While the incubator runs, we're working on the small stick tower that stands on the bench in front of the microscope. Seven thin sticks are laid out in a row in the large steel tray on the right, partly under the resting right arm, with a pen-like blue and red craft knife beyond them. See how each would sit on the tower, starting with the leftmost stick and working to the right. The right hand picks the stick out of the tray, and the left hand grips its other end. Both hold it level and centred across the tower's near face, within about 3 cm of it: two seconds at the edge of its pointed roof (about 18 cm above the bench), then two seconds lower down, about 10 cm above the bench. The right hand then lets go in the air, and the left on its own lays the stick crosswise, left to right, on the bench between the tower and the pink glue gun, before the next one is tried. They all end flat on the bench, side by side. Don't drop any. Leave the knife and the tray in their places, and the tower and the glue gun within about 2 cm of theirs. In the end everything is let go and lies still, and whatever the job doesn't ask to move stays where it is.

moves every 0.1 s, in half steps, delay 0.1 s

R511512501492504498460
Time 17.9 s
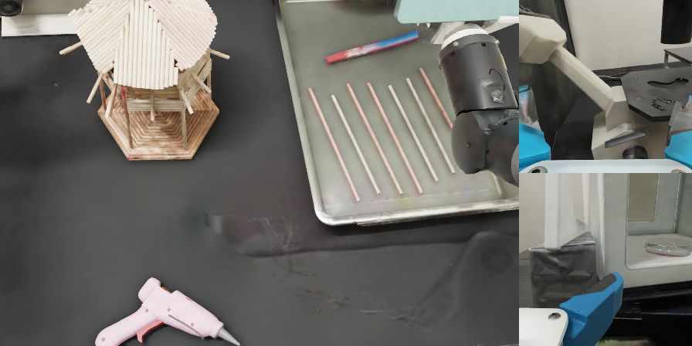C564 R558614392490498600600501510117 L423620373487503599599509513117

R524526501485506495460
R542544497475512492460
R553548493469514491460
R557550484463514490460
R557552475460514491464
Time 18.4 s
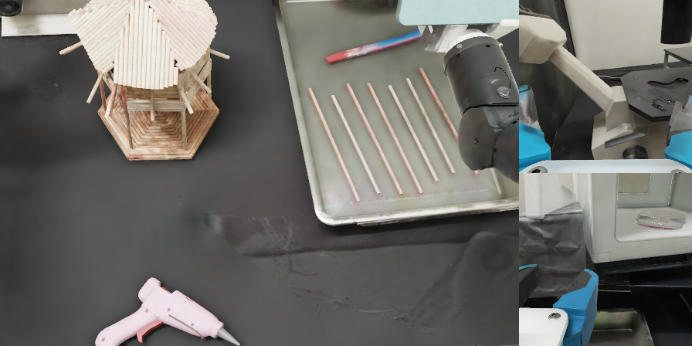C564 R563624390496515599600497505044 L423620373487503599599509513117

R549554462459510493480
R540554453458508494494
R529550443456504498500
R519548436458500499500
R511528452470500501500
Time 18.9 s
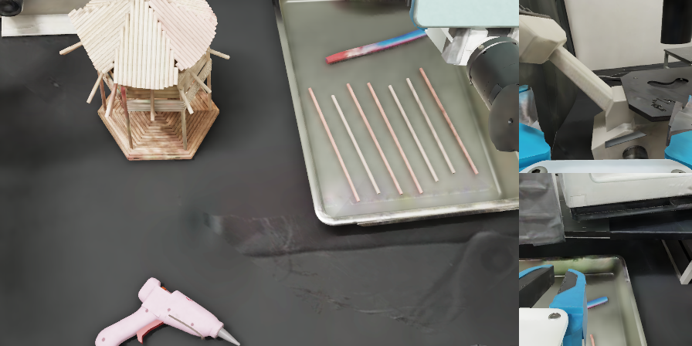C564 R571637381502546589600494501016 L423620373487503599599509513117

R502522447472498502500
R498520438472494502500
R498514447477494502500
R488514440476492503500
R481512432472490506500
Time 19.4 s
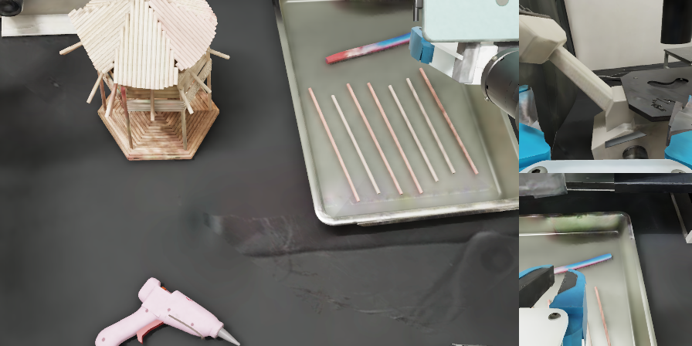C564 R571645368499564577600495505016 L423620373487503599599509513117

R481508436475492505500
R476506432475488505500
R471504425476486508500
R471500425477486506500
R466496422477484506500
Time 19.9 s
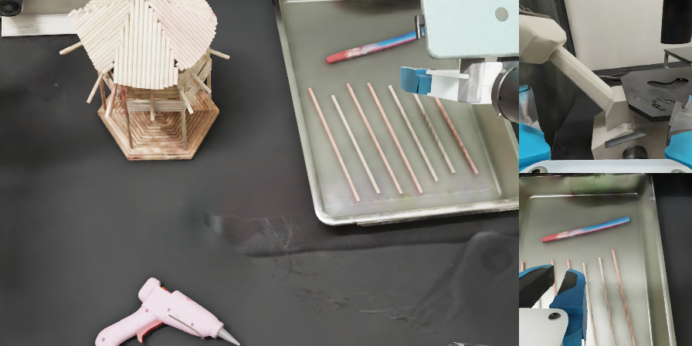C564 R567648354491577563599501513016 L423620373487503599599509513117

R464494421478482509500
R462492420478482509500
R461488422479482510500
R465486428482484509500
R469484437487486509500
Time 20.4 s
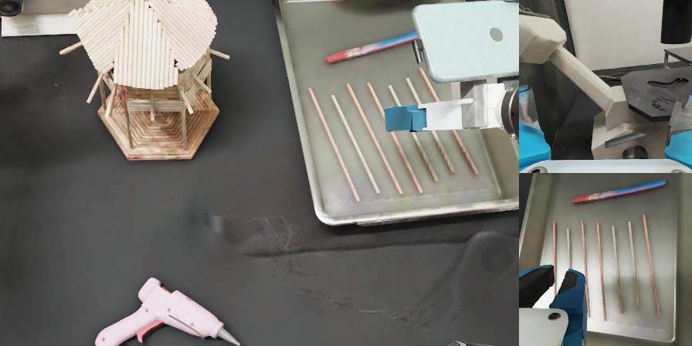C564 R560647338480585548597509524016 L423620373487503599599509513117

R473486448490488506500
R478486460491490504500
R482486469493490505500
R485488472495492504500
R486488475495492504500
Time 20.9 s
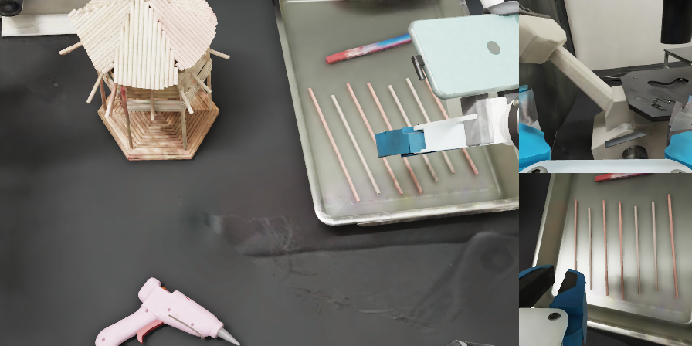C564 R556646329474588540594515530016 L423620373487503599599509513117

R487488478496494503500
R488488480496494503500
R488488480498496504500
R489488481498496504500
R491490487
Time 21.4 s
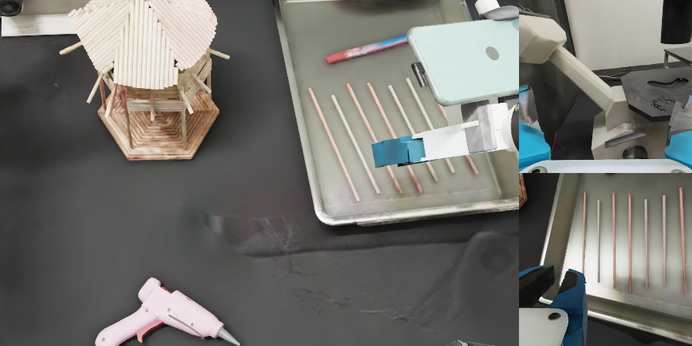C564 R554645326471589537593517532016 L423620373487503599599509513117

R494492490
R496492494
R496492495
R496492495
R496492495
R497494496
R498496499
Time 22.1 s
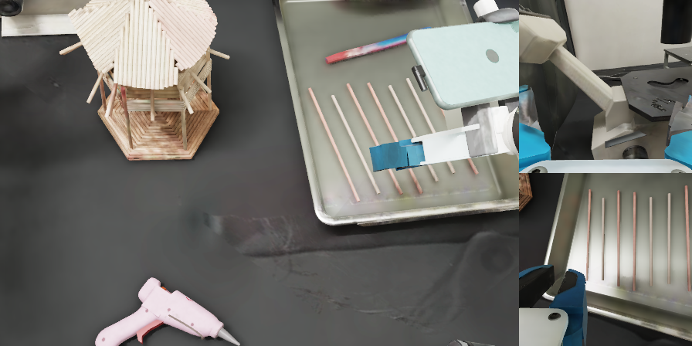C564 R553644324470589536593518533016 L423620373487503599599509513117

hold
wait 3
R497518505490498497500
R495536511480496494500
R493564514470494489500
R495584515464494486500
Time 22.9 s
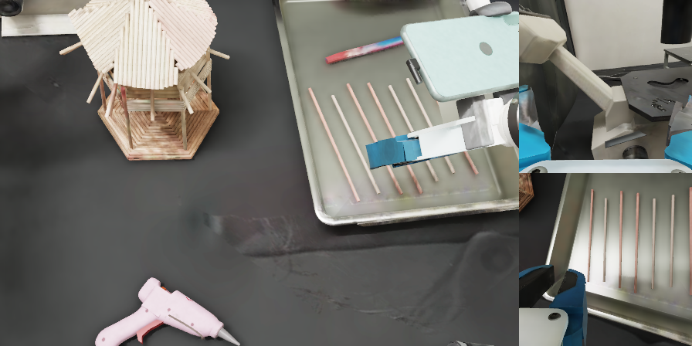C564 R552646325470590531592519535016 L423620373487503599599509513117

R498594513465496485500
R502586514471496485500
R503566511481498488500
R504556509488500492500
R504550506492500494500
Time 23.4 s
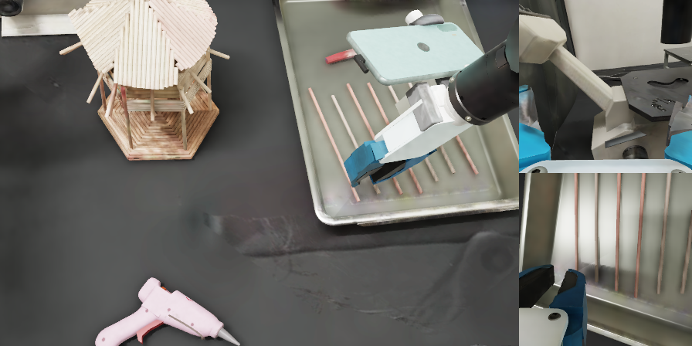C564 R551662326476597509592519534016 L423620373487503599599509513117

R504542505494500495500
R505540498496500495500
R505540494
R504532493
R503530495
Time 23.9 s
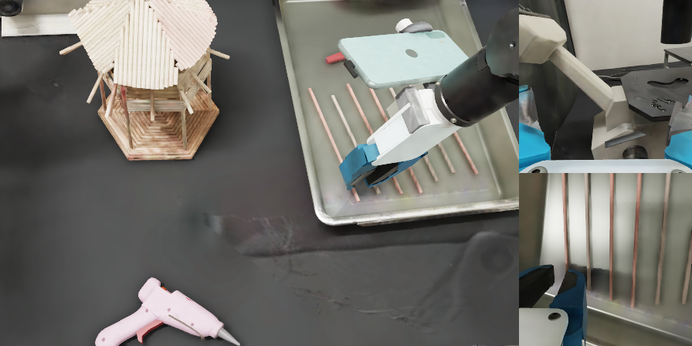C564 R551667327478597507592518533016 L423620373487503599599509513117

R503530495
R503532495
R501532494
R501532494
R499528493
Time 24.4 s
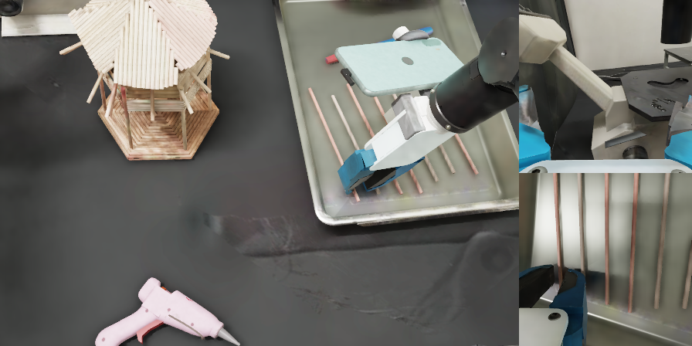C564 R552671327479597507593518533016 L423620373487503599599509513117

R499522493
R499518493
R499518493
R499518493
R499518493
R499516493
R499516493
R499516493
R499516493
R499516493
R499516493
R499516493
R499516493
R501516494
R501516494
R499516493496500498490
R500516491496500498490
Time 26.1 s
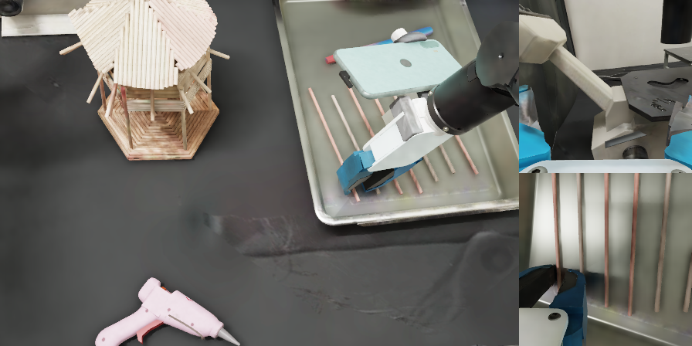C564 R551672328479597508593518534012 L423620373487503599599509513117

R501514489
R503512490
R503512490
R503512490
R503512490
R503512490
R503512490
R503512490
R503512490
R503512490
R503512490
R503512490
R503512490
R503512490
R503512490
R503488490498500499500 L501502498497500492460
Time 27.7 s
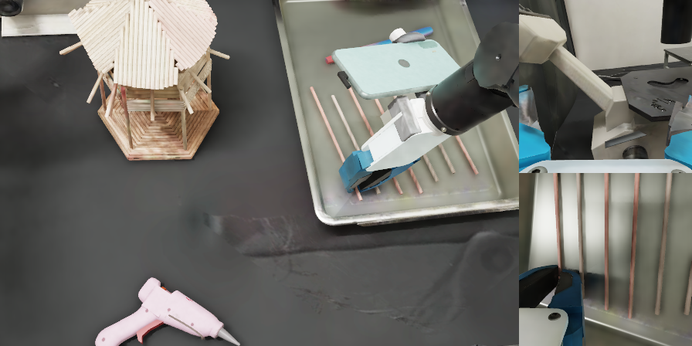C564 R551672328479597508593518534003 L423620373487503599599509513117

R503462490500500500500 L504504497495500484460
R501436485510500503500 L505506494493500474460
R500410487524500506500 L509496491493500465460
R498416490526500506500 L509488491496500469460
R492438480521488499500 L510486489496498464477
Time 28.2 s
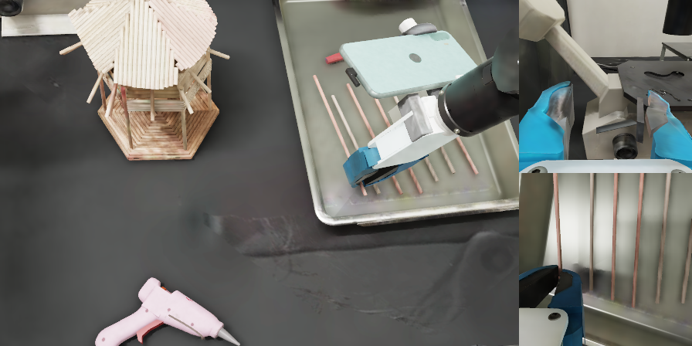C564 R551664327477596516592516536003 L425624372488511599599497513044

R484456469518474491500 L512488486493498461493
R480468465517464484496 L516490481491496455500
R481476463515460479500 L521490477491496453500
R485482468515460479500 L524490474491496453500
R487482473515462479500 L532490473491498453500
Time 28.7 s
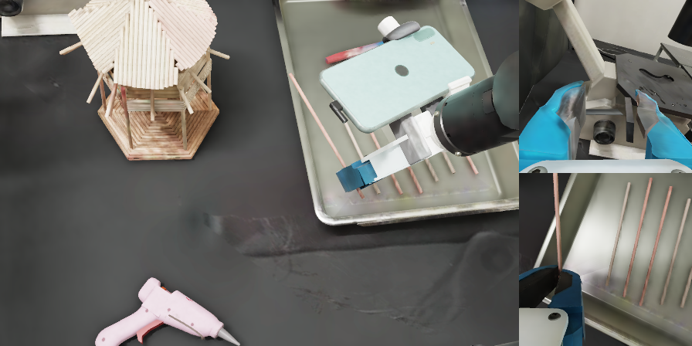C564 R546657322479595523583505556003 L427625368489522597594471517029

R486482475515464479500 L535490471491498453500
R482480478517464480498 L536488469489496452500
R479478476519464480498 L536488465488496453500
R475476474519464480498 L538488461488496453500
R465476471522466480498 L542488457488494453500
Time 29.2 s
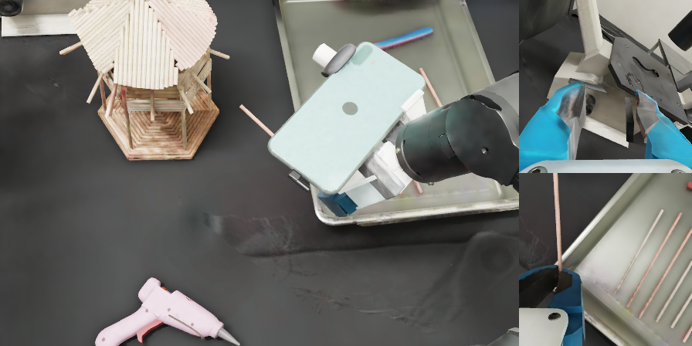C564 R540655316484595528562488577003 L433627361495534594579444525029

R460474468522468480498 L548488455489494452500
R458466481525470481498 L551486452486494452500
R457458496529472483498 L552484450486494452500
R455450518532472485498 L552484446485494454500
R453446530534474486498 L554484442484494456500
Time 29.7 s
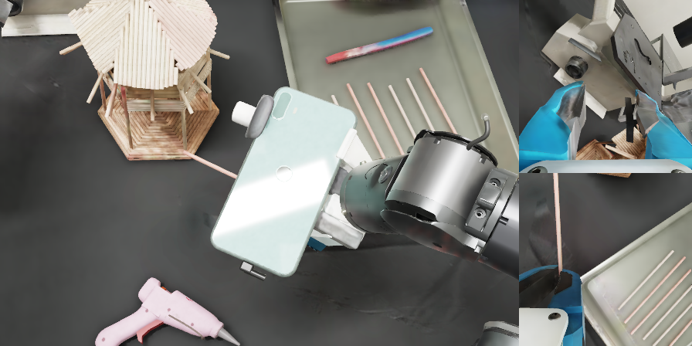C564 R530652310488592538536469588003 L441627351502545589557426536029

R450438540536474487498 L557484437483492453500
R448434545537476485498 L558484435482492452500
R445430546538478488498 L558484431481492454500
R443426545538478488498 L558484431480492456500
R461440536529486492498 L544484448487494469500
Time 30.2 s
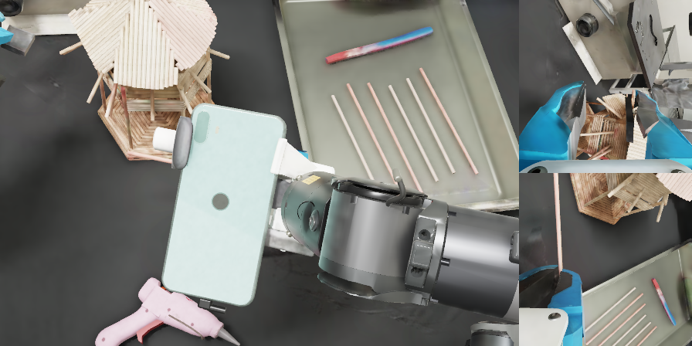C564 R518643316487583555513447584003 L451626339511555582531419550029

R460438531528488494498 L542484448486494470500
R453434530530486495498 L545482442487494469500
R455438526529488497498 L542482448488496471500
R468446524523492498498 L542484448487494473500
R478454520519496498498 L538484452488494476500
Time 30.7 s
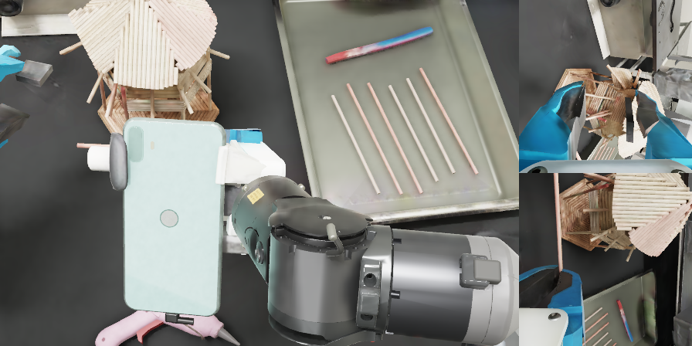C564 R507635319482573566499433574003 L458625328518562577514421560029

R485458517515498501498 L535484453488494476500
R487460516513498500498 L528486458489496481500
R493464514513500502498 L524486465492498485500
R497468514510502503498 L520486474496498487500
R502472514508504502498 L518484478497498487500
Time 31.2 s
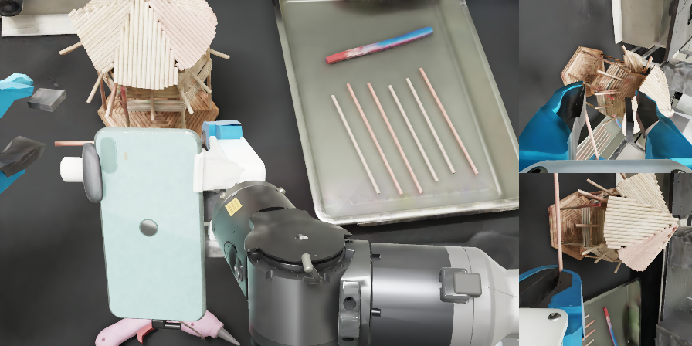C564 R503632320479569569495428570003 L463625320523566572503426567029

R504474513505504503498 L517484480497496489500
R504476513505504503498 L515486479497496489500
R504476513505504503498 L514486480497496489500
R505480512504504502498 L514488480497498492500
R504486506 L512488486499498493500
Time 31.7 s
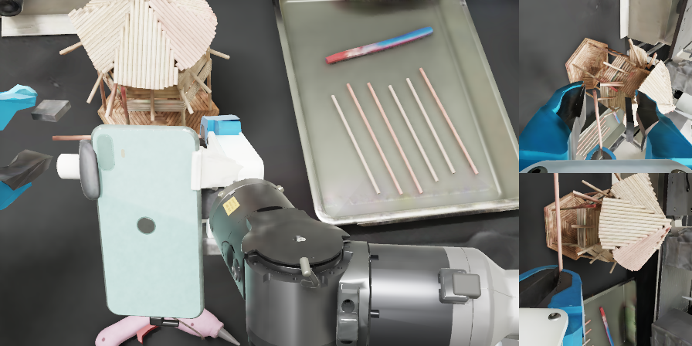C564 R502630321480568571495427568003 L464624316525567570498428569029

R503492504 L509486491
R502496501 L510486494
L509488496
L509488496
L509488496
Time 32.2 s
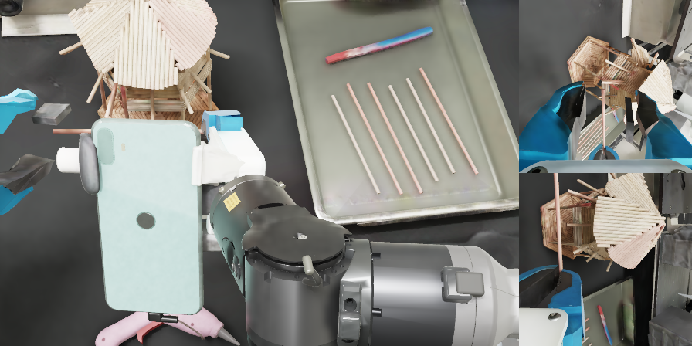C564 R503629321480567571496427568003 L465624316525567570496429570029

L509490496
L506492496
L504496497
hold
hold
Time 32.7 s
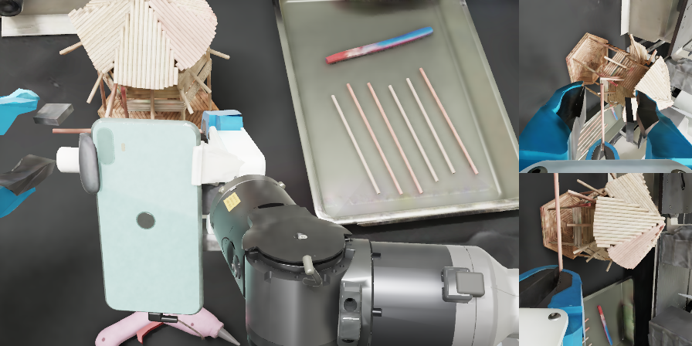C564 R503629321480567571496427568003 L466623315526566570495428569029

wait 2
R500500504 L503502513
R502500510 L505506525
R502500519 L508508533
R503500524 L505510543
R502500526 L506514546
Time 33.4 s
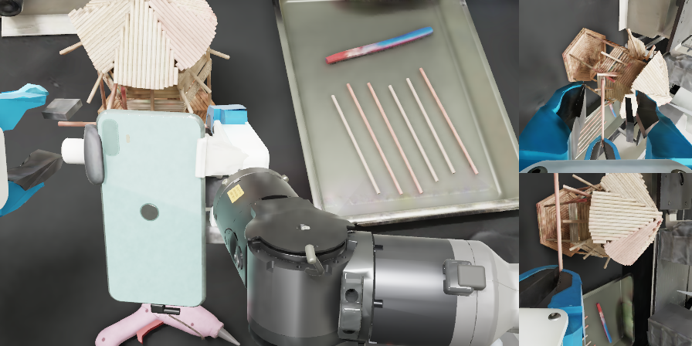C564 R504628324482567572497426568003 L468622317528565570495428569029

R496502525 L506512546
R494502520 L509514545
R494504512 L509514540
R492504507 L504512531
R490504502 L502512528
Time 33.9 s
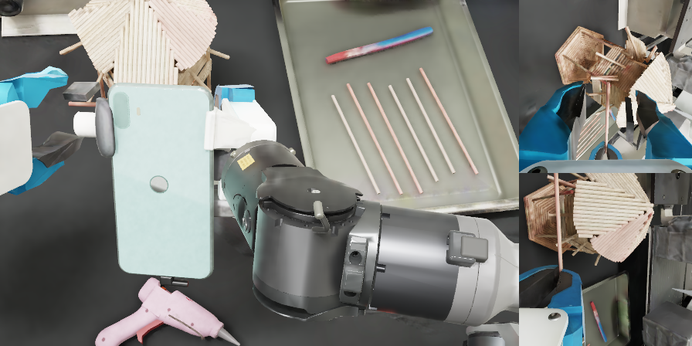C564 R506628329482567572497426567003 L471625323527566570495429570029

R492504498 L500514527
R490504497 L502516528
R490504497 L501516525
R492504498 L500518522
R496502498 L501520521
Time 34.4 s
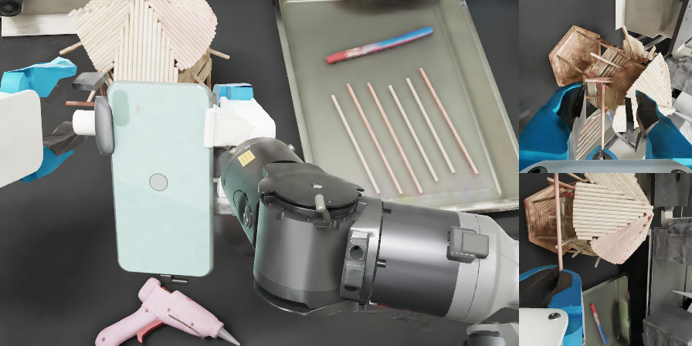C564 R505628329481567572497427568003 L472626327527566570495428569029

L498518517
L498518513
L495516509
L496516507499500502472
L495518506498500504472
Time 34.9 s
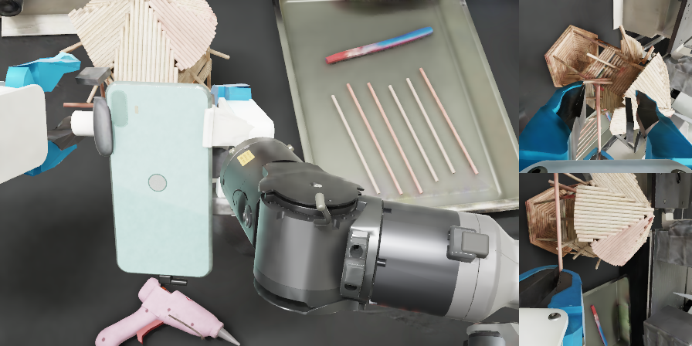C564 R504628329481567571497427568003 L472627328527565571495428569021

L496516507498500504487
R501504498 L495506511
R499504497 L494504508
R500504496 L494504508
R499502497 L495504506
